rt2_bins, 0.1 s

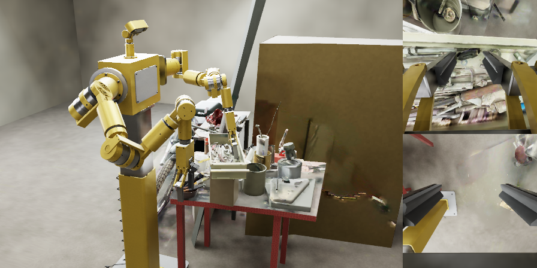R 431 -464 247, 0 1 -100, -1 -100 -1, 91. L 502 10 241, 20 -6 -98, 40 -91 14, 47. Camera 934 -1679 985, -32 88 -34, 94 34 0

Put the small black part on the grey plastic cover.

0 128 128 128 128 128 128 0 128 129 127 128 128 129 126
